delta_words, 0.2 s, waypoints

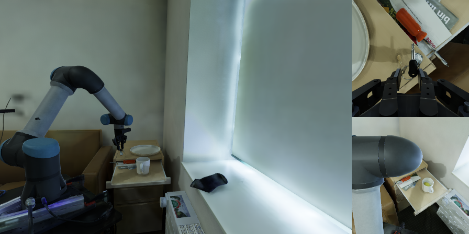R -430 422 1346, 3 100 4, -50 5 -86, 29. Camera 523, 0 13 99, 100 -2 0

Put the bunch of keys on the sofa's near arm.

R left 49 up 1 near 50 tipaway 0 close 29
